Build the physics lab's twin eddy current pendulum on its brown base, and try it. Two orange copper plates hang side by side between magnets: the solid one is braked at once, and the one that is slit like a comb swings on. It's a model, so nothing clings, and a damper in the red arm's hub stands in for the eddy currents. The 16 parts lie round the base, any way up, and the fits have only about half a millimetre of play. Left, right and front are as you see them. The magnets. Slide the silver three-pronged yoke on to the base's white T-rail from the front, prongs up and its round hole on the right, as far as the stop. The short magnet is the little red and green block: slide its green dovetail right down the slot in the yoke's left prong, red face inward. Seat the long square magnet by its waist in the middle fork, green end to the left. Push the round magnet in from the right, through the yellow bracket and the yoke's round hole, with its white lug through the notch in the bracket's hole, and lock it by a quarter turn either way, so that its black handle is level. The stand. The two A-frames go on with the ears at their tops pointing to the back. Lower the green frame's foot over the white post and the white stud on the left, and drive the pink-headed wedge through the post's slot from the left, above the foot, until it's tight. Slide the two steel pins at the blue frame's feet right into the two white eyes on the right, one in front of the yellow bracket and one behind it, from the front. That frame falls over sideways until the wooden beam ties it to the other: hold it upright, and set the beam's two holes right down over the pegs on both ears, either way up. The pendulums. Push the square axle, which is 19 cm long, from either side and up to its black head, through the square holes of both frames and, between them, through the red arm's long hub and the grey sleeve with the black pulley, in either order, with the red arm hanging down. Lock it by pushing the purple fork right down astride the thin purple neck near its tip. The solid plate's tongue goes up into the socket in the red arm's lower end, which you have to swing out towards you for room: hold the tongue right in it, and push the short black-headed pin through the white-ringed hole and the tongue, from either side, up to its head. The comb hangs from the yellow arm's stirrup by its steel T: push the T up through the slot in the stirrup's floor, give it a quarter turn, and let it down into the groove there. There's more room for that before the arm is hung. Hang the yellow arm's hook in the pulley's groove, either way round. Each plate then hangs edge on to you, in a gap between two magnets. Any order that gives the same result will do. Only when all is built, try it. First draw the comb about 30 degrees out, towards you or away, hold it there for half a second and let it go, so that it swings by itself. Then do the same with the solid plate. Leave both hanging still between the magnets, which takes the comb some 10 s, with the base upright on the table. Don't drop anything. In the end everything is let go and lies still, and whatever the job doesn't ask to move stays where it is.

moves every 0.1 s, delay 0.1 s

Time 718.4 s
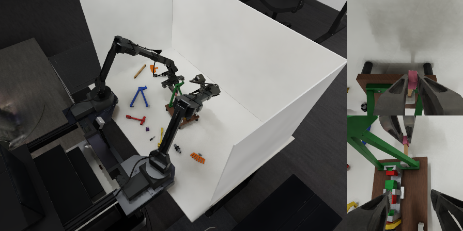C554 R527776478447576538581531550054 L504796502518592465589501546011

L500500500500499499490
L499500499499499500490
L496501502
L494501506
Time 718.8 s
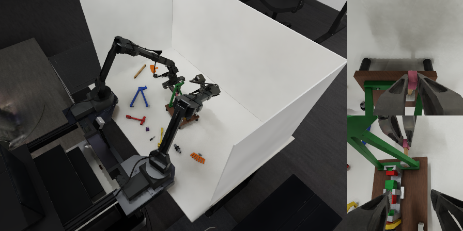C554 R527776478447576538581531550054 L505795500519592464589500546011

L495501507
L496501507501499500490
L497501507
L497501507501499501490
L496501507
L496501507
L496501506
L496501506
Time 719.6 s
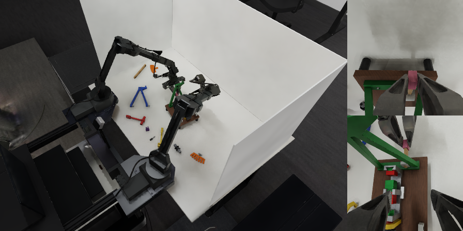C554 R527776478447576538581531550054 L505795499519592465589500546011

L496501506
L496501506
L496501506
L496501506
L496500504
L497500504
L498499503
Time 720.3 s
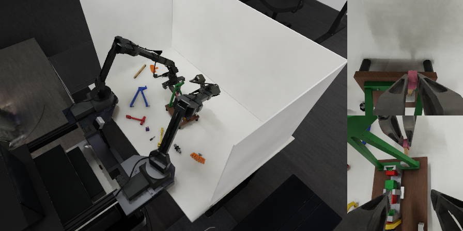C554 R527776478447576538581531550054 L505796500518592465589500546011

L499500502
hold
hold
hold
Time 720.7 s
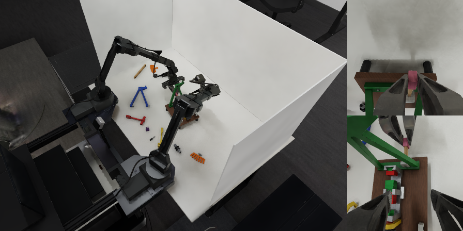C554 R527776478447576538581531550054 L504796501518592465588500547011

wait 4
L502499497499500500490
L503501494
L503500494
L504501492
L505501490498501500490
L505501490
L505502491
L505502491
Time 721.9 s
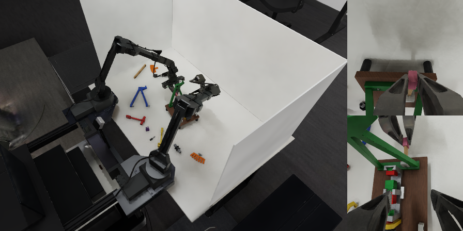C554 R527776478447576538581531550054 L504795500518592465588501547011

L504503492
L504503492
L505503492
L503502493
L502502496
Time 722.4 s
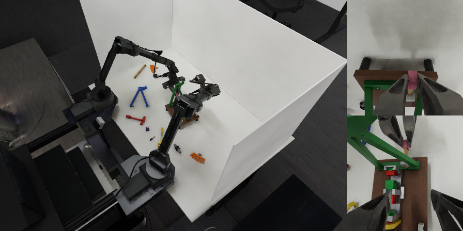C554 R527776478447576538581531550054 L505796499518591464589501547011

L501501498
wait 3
L500500499
L501500498
L501500498
hold
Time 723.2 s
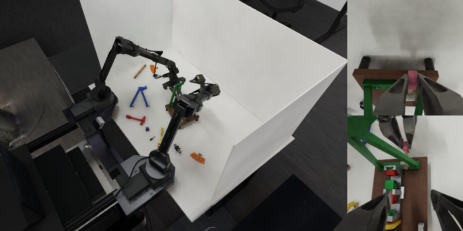C554 R527776478447576538581531550054 L506796498518591464589501546011

hold
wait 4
L501500497
L503500495
L502500495
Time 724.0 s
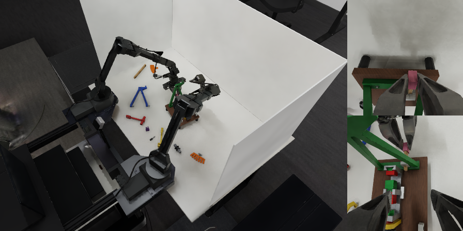C554 R527776478447576538581531550054 L506796497518591464589501546011

L503501494
L503501493
L503501494
L503501495
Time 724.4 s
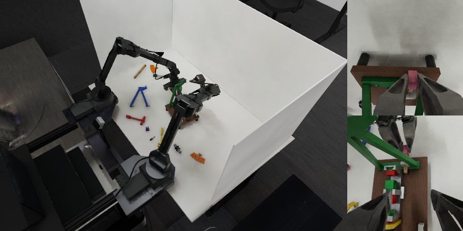C554 R527776478447576538581531550054 L507796496518591464589501546011

L502501495
L502501495
L502501495
L502501495
L502501495
L502501495
L502501495
L502501495
L502501495
L502501495
L502501495
L502501495
L502501495
L502501495
L501501496
L501501497
L501501497
L500501498
L500501499
L499501500
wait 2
L499501500500500500514
L499501500500500500510
L499501500500500500507
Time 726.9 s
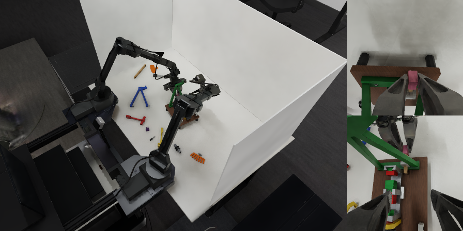C554 R527776478447576538581531550054 L507796495518591463589501546016

L498500505
L498499508
L498499508
L499499506
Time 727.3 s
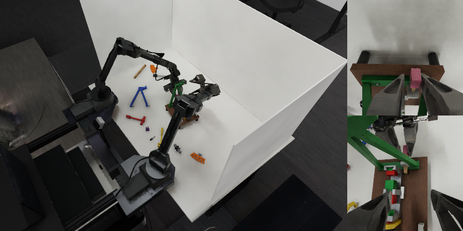C554 R527776478447576538581531550054 L507796494517591463589501545019

L500498503
hold
hold
hold
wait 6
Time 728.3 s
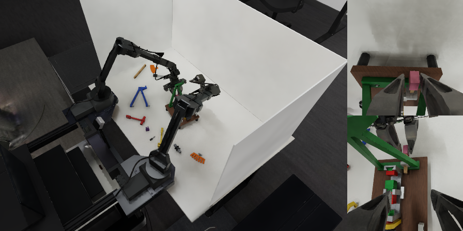C554 R527776478447576538581531550054 L507796495518591463589501546019

hold
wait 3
L499494503
L497488505
L495477509
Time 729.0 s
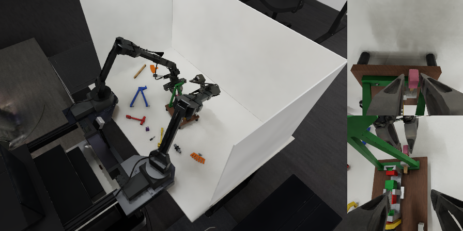C554 R527776478447576538581531550054 L507795496518591464589501546019

L494469513
R488494495496500500474 L496477511
R477490489493499500474 L500488507
R460481484488500499484 L502496503
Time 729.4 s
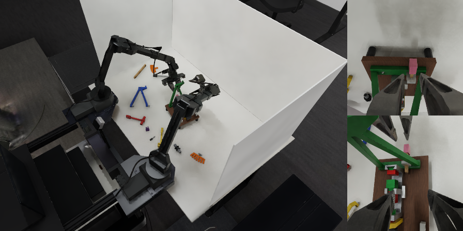C554 R526776477447576537581533549038 L505787499517591463589501546019

R448477480485501498500 L503497502
R440478481483503493500 L503497502
R436481483482505490500 L504497502
R434493489482508487500 L502498502
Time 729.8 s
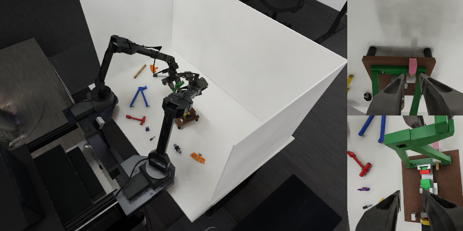C554 R508768471452584524584538538029 L505787499517591463589501546019

R433503494482509485500 L501499501
R436516500483510484500
R439524504485510484500
R444531512488511485500
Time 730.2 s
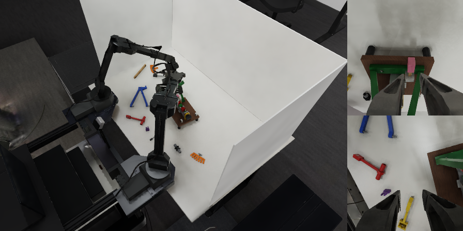C554 R485768470469595509594529517029 L505786499518591464589501546019

R447536520491511485500
R451537530496512486500 L494496497503505497535
R453536537500512487500 L487492494505510495535
R457533545505512489500 L476488491508518491523
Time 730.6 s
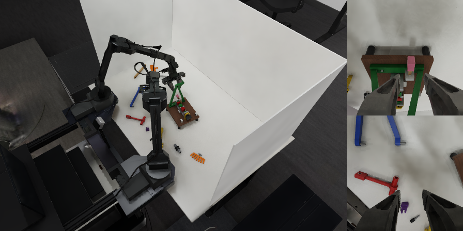C554 R465779476487599503599513498029 L504785499519592465590498544040

R459531550508512490500 L469485488510524489505
R462528554511511492500 L469481488512527486500
R463527556513510492500 L470480488513528486500
R465526556515509493500 L473481487512529485500
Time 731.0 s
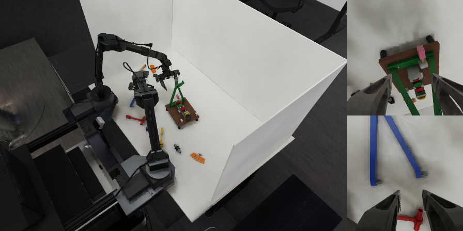C554 R450789492499599512598504482029 L496777498525592471596479516054

R466525556517508493500 L477482487512529485500
R472522548515506494500 L482486484511529485500
R477518541514504495500 L486488482511529485500
R489511526509502497500 L490493478511529485500
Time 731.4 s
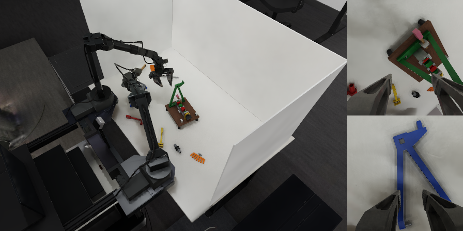C554 R439798509507596528596501472029 L490768495534590475588460477054

R496504514505500498500 L493496477511529485500
R500499508503500498500 L496500474512529485500
R501499506 L498503472512529486500
R501500504 L500506472513529487500
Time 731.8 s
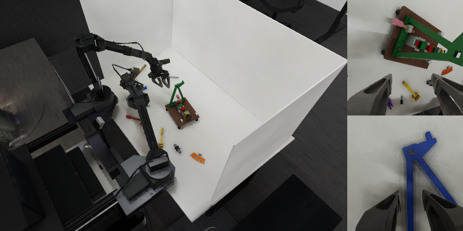C554 R437800513509594533596501471029 L489764488544586474564450441054

R501500503 L501508472514529487500
R500499503 L504509473514528487500
R499499502 L505509473515528487500
L507508474515526487500
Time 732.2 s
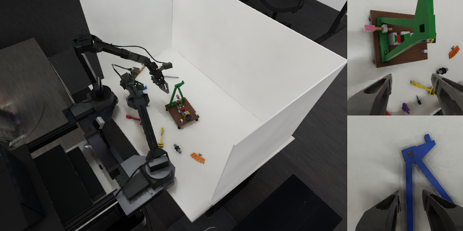C554 R437800513510594534596500471029 L491763479550582473528455415054

L508507474515525487500
L508505477512519490500
L507505480509515492500
L503508487505509497500
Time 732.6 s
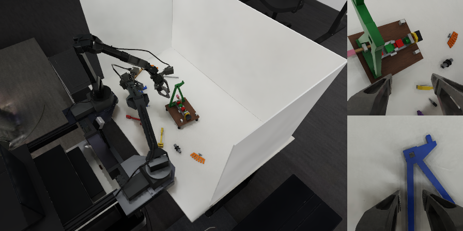C554 R437800514510593534596500471029 L495762471556578472496468405054

L500510493502504500500
L498511497
L498512497
L498512497500502503500
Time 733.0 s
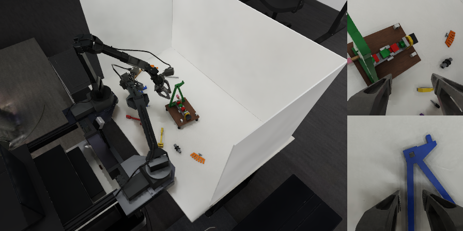C554 R437800514510593534596500471029 L496761470558576471491471405054

L498512497500502503500
L498509497
L498506498
L499503499
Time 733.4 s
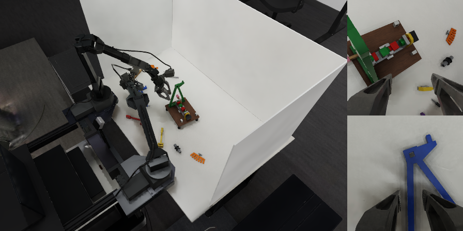C554 R437800514510593534596500471029 L496763469556577470490471405054

L499502499
hold
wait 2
R501507503
R502515505
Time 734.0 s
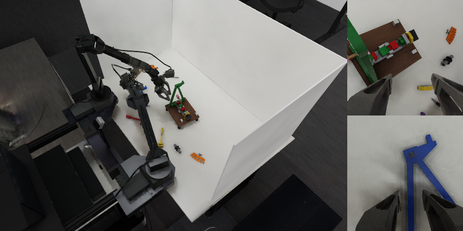C554 R437800514510593534596500471029 L496764469556577470490471405054

R503517506
R504515506
R505511506
R505509505
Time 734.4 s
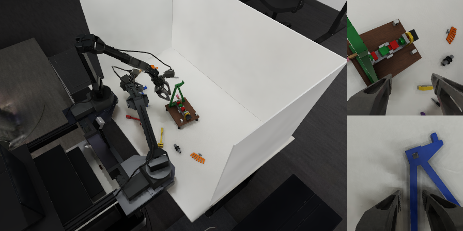C554 R436805515510593534596500471029 L496764469556577470490471405054

R505508505
R506508505
R507509505
R507508505
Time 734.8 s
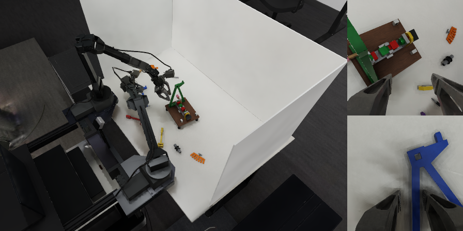C554 R436808516510593534596500471029 L496764469556578470490471405054

R507505504
R506501503
R506500503
R506500503
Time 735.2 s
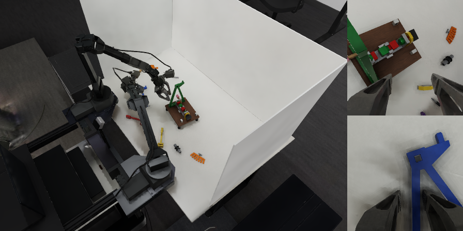C554 R436809516510593534596500471029 L496764469556578470489471405054

R506501502
R505500501
R502499501
hold
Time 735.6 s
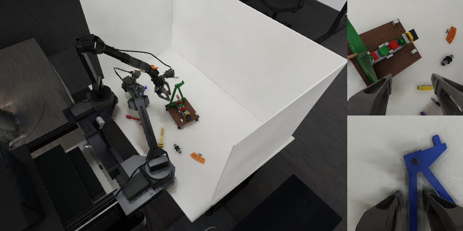C554 R438809517510593534596500471029 L496764469556578470489471405054

hold
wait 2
R500500500500500500471
R500499500500500500471
R500500500500500500484
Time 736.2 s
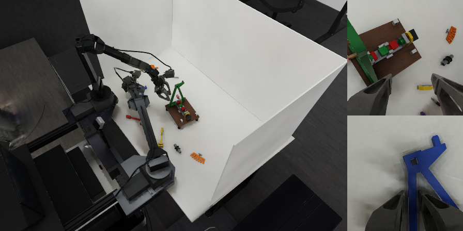C554 R438809517510593534596500471014 L496764469556578470489471405054

R500500500500500500490
R500500500500500500490
R500500500500500500490
R500494500
R500488500
R500475500
R499463500
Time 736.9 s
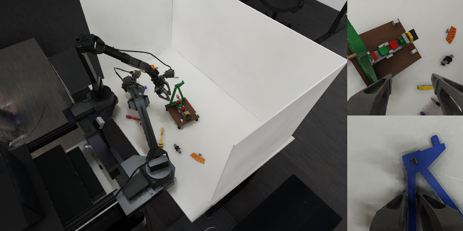C554 R438809516511594533596499471011 L496764469556578470489471405054

R499465502
R499476503
R499485502
R500488502
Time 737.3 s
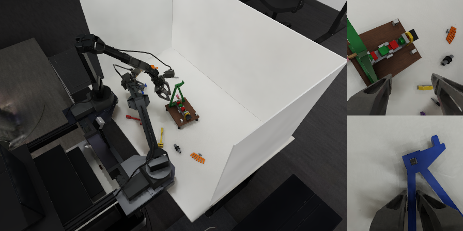C554 R438803516511594533596499471011 L496764469556578470489471405054

R499488502
R499488502
R499490502
R500494501
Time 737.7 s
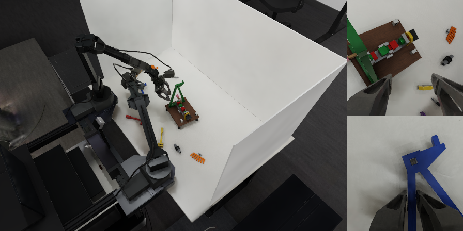C554 R438801517511594534596500471011 L496764469556578470489471405054

R500498500
hold
hold
hold
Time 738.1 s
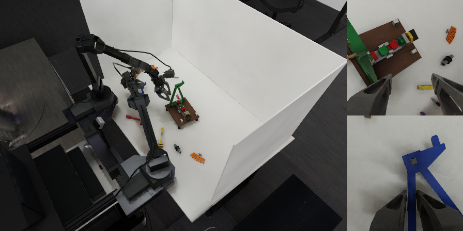C554 R438800517510593534596500471011 L496764469556578470489471405054

hold
R501494488500498499490
R502486478500496497490
R503477462500492495490
R500473450501490495490
R501473441501488496490
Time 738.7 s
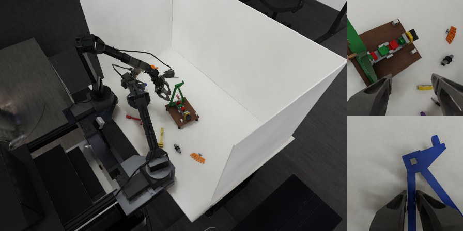C554 R441794508512593534597496476011 L496764469556578470489471405054

R502476437501487497490
R508480436501488499490
R512483436500488500490
R516485436500488501490
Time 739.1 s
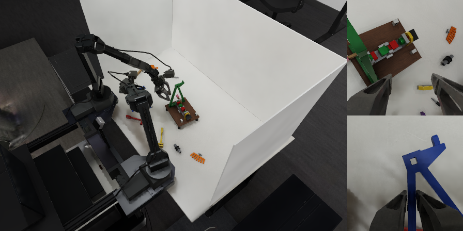C554 R443783488509592538599495489011 L496764469556578470489471405054

R519487437500489502490
R523488438500490504490
R528490439500491504490
R534492442500494505490
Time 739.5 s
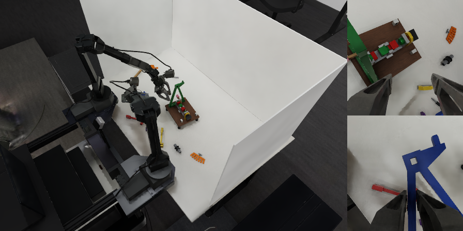C554 R450774466500591542600498505011 L496764469556578470489471405054

R537493444500496506490
R539495446501497506490
R542496447502498506490
R543499453504500505490
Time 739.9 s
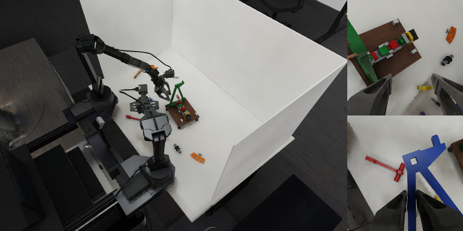C554 R463767447490588546599504514011 L496764469556578470489471405054

R543501459504502505490
R541503469504504505490
R539503475503505505490
R536503483503504505490
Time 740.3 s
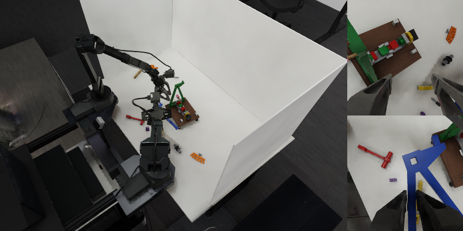C554 R478762435486582555598506517011 L496764469556578470489471405054

R534502488504504506490
R533499496505503507490
R531497500506502508490
R530494508509499510490
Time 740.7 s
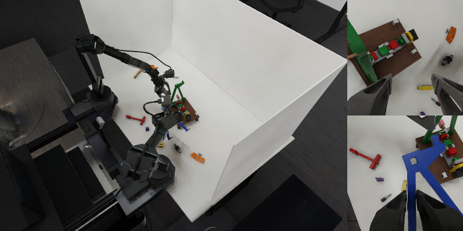C554 R491759431485576564598505517011 L496764469556578470489471405054

R530491514511498511490
R531487522516496514490
R530486527521494516490
R526489532526492521490
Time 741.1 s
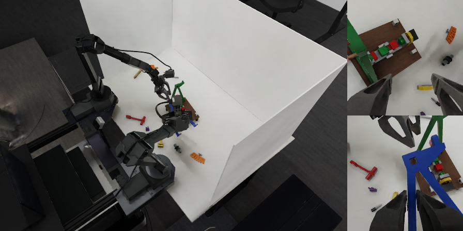C554 R501753435475561575596507526011 L496764469556578470489471405054

R523492534529492524490
R520499533530494527490
R517505531531495528490
R516516526531499529490
